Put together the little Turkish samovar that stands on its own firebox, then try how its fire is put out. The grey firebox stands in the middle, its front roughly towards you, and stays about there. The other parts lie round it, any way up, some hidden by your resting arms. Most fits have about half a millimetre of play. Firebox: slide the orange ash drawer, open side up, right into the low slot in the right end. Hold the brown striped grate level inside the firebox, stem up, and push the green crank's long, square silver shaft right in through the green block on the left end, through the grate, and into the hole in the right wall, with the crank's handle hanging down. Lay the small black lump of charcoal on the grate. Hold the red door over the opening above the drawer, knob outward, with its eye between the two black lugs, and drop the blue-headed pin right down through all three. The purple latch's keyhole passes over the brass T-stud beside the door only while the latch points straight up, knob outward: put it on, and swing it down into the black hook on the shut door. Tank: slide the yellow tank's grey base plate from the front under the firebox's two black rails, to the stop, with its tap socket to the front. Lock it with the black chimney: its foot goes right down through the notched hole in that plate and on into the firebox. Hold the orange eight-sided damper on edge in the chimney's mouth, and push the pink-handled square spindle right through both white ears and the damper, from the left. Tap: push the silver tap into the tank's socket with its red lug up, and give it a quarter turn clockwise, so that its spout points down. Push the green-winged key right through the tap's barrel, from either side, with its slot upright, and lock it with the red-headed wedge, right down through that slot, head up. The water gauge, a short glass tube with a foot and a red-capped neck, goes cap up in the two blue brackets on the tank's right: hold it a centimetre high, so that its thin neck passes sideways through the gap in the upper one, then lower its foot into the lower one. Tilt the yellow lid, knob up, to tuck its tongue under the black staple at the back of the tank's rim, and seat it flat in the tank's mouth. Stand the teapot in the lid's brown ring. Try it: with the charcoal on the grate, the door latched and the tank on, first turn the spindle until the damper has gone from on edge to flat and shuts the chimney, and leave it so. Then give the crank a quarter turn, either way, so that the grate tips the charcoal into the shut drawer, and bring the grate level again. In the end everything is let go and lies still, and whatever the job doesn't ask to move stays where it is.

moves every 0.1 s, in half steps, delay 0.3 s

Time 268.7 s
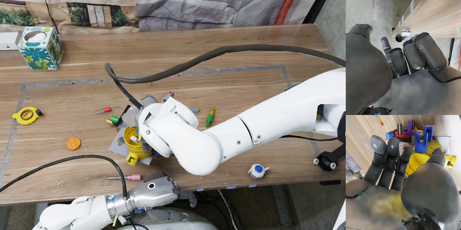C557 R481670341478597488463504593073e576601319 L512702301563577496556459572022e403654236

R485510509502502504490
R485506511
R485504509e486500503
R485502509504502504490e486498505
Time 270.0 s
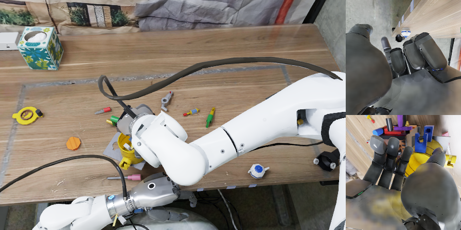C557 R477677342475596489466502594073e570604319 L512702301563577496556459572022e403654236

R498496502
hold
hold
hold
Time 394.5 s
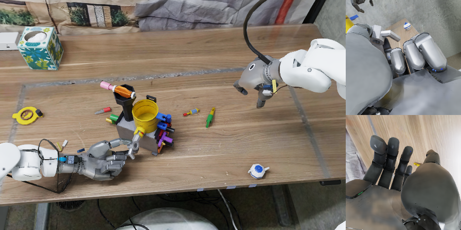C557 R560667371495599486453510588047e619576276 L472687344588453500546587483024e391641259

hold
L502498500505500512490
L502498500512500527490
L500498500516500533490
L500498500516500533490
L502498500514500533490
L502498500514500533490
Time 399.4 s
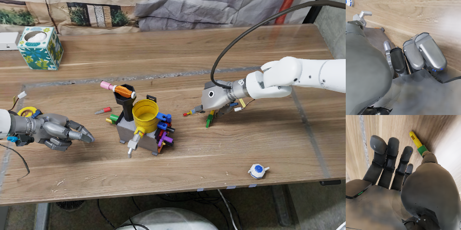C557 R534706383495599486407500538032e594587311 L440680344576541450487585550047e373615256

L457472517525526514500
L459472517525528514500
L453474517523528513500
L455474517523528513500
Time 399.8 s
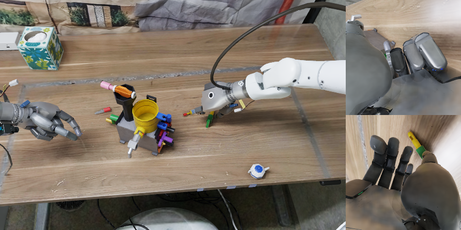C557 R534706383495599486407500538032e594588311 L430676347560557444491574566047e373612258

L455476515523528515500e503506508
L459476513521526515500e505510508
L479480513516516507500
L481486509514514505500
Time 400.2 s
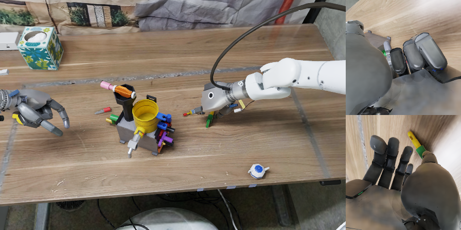C557 R534706383495599486407500538032e594588311 L422672349543570444497564577047e373611259

L479486509514516507500
L477486509513516509500
L486490507510512507500
L490494503508510504500
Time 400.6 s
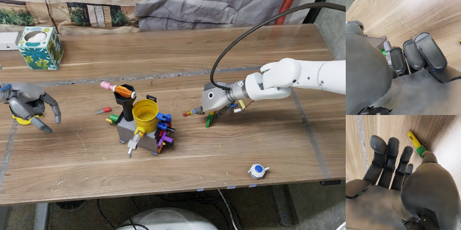C557 R534706383495599486407500538032e594588311 L416669351530580448505554584047e373612260

L490494503508510504500
L488492505510512507500
L486492505510512507500e504508504
L488492505510512505500e504508504
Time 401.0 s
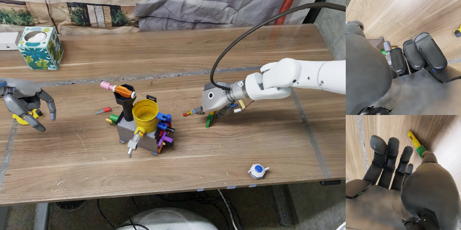C557 R534706383495599486407500538032e594588311 L413667352522584451510548587047e373611261

L494492504506506502500
L498496502
hold
hold
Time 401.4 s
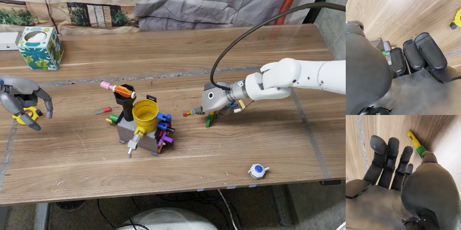C557 R534706383495599486407500538032e594588311 L411667353516587454514544589047e373612262

hold
R502516504
R502528506500498500500
R502534506
R500528506
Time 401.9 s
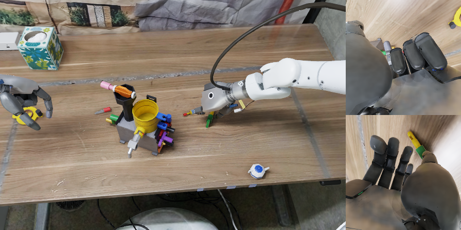C557 R534707383494599486407500538032e593589311 L411666353515588454514544589047e373612262

R500522506502498500500
R500516506
R500516506
R498514506
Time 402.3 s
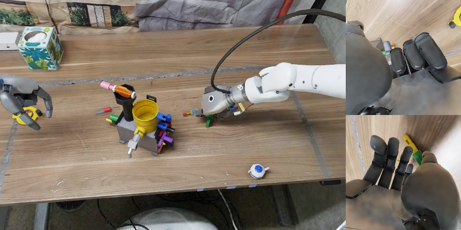C557 R535712384495599486407500537032e591592313 L411666353515588454514544589047e373612262

R498514506
R498512506
R498508504500498500468
R498502504500498500468
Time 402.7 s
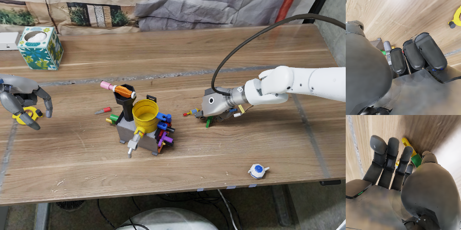C557 R535715384494599486407500536032e590594313 L411666353515588454514544589047e373612262

R498500502500500500489
R496500502500500500489
R496500500500500500489
hold
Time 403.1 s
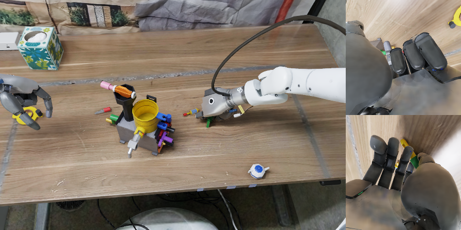C557 R535716385495599486407500536014e589595314 L411666353515588454514544589047e373612262

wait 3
R498476500 L533478520505496490475
R500452500 L563456542509494481475
R502450504499504508490 L575450545511496479490
R505462508499508514490 L566456538509496483500
R506474502497510516490 L558460534509494485500
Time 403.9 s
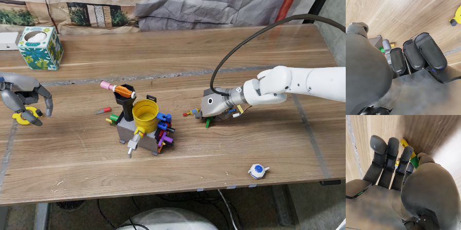C557 R534713384495599485407500536014e590594313 L416662357522588457514541590023e374613263

R504476502495512518490 L560460534509494483500
R502476502493514520490 L560462532507494482500
R506480502493516522490 L560464532507496482500
R508480502491516521490 L560462534507496484500
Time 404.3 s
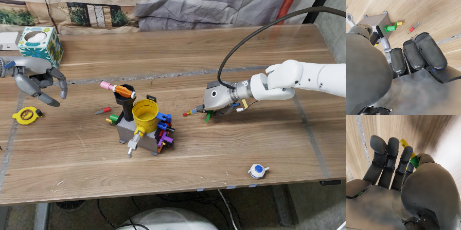C557 R534706385483597484409491541014e593592311 L428654364533587464514533593023e376615266

R508480502491516519490 L560462534507494482500
R506476504491516519490 L562462532507494482500
R504474502491514519490 L560464530505494482500
R504474502489514519490 L562462530505494482500
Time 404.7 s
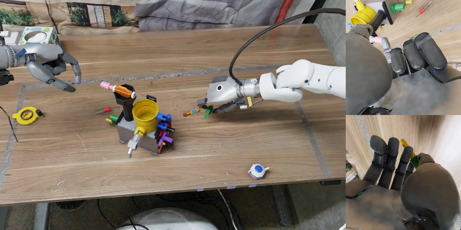C557 R533702385469593481415482550014e596593309 L438648370543585469514528595023e378618269

R504474504489516519490 L562464530505494482500
R504474506489516519490 L564464528505494482500
R504472504489514519490 L566466528505494480500
R504472504489514517490 L566466526505494480500
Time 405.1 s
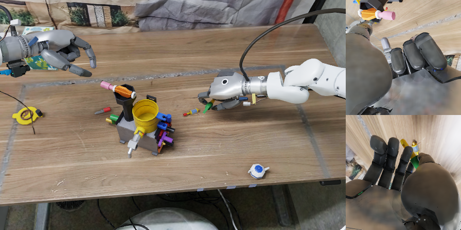C557 R532696386452585478425474561014e597594308 L450639378555580476511522597023e382622272

R504470504489516517490 L566468526503492482500
R502470504487514517490 L566468526503492482500
R500470500487514519490 L569468524503494480500
R500470504487514517490 L569470522501494480500
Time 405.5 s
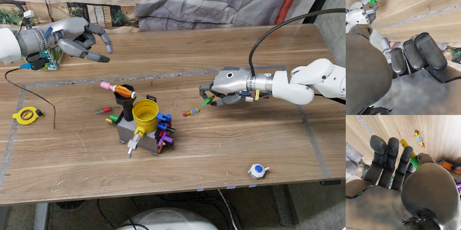C557 R531690387439576477436470571014e599595306 L462633384566573482508517598023e386627276

R502470502485514517490 L569470520501492480500
R498468502485512517490 L571470520501492480500
R502466504485512517490 L573474517501492480500
R502466504485512517490e513508485 L573476515499492482500
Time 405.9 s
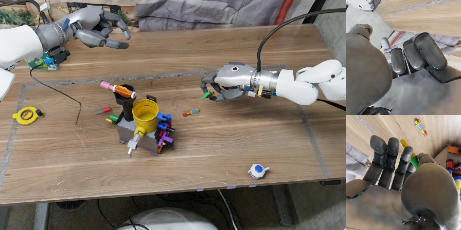C557 R530683387427565476447470579014e601596305 L475626389576564488503514599023e393631280

R502466504487512517490e515508483 L573476513499492482500
R498464504487512519490 L576478509499492482500
R496464502485512519490 L578478505499492482500
R496464500485512517490 L578480501497492484500
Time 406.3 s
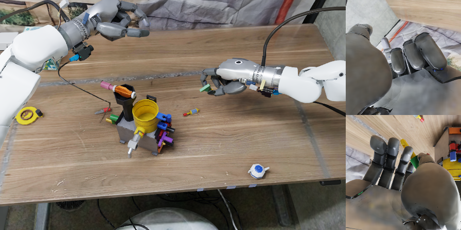C557 R529676388418552477458473586014e602597303 L488621394584553494498514599023e401637284

R496460500483512519490 L578492497497494488500
R494454504481512521490 L580500495499496490500
R496464502487508517490 L565506494498500494500
R494460500485508519490 L536506494
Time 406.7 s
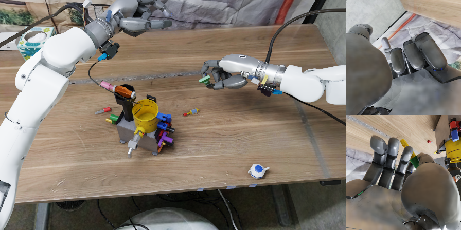C557 R527668389410538479469478593014e604597301 L502616395590544500493515599023e410641287

R494450504478512525490 L510504501
R492442503476512529490
R492442503478512529490
R490442503478512529490
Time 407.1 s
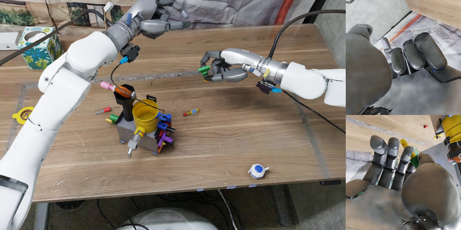C557 R525659390404520482479487597014e606596299 L510617395591542500493515599023e416643288

R490442503478512529490
R490440503480510529490
R490442503480508529490
R494466500489504517490e509506487
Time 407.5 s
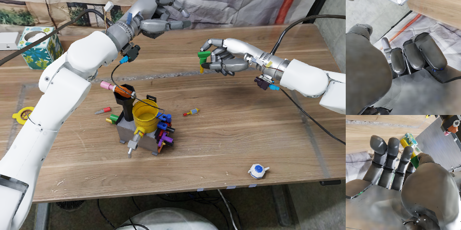C557 R522647391401497489489500599014e608595296 L510617395591542500493515599023e416643288

R494468500491504515490e507508488
R498466504489506521490
R496466502489506521490
R498482500493502512490
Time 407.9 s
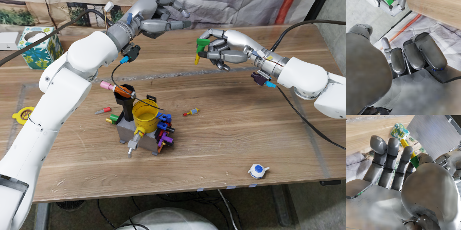C557 R520639392402482494492508599014e610594294 L510617395591542500493516599023e416643288

R498484500495502510490
R500484504495504512490
R498484500495502512490
R500486500495502510490
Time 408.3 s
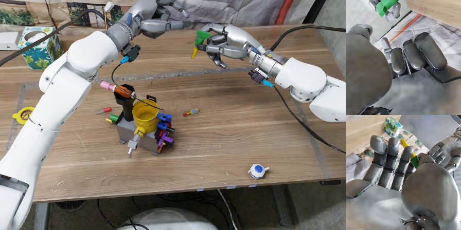C557 R519633392405469499494514599014e611595293 L510617395591542500493516599023e416643288

R500484500497502510490
R500484502497502510490
R500486502498502508490
R498492498
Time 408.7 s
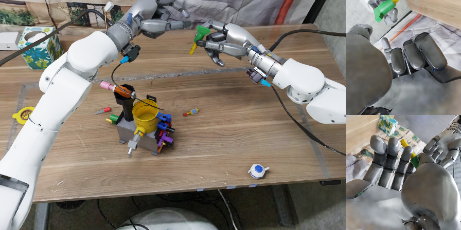C557 R518630392407462501494517598014e611596293 L510617395591542500493516599023e416643288

R500496498
R504498502
R506498502
R506498502
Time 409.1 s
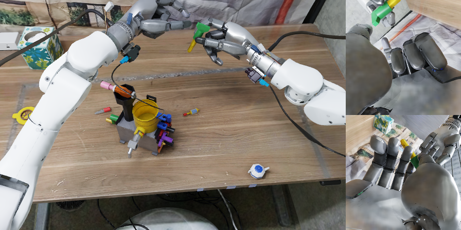C557 R518628392409459502494518598014e611596293 L510617395591542500493516599023e416643288

R506498502
R504500502
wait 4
L512506499
L524512498498504500500
L520510497
L518506499
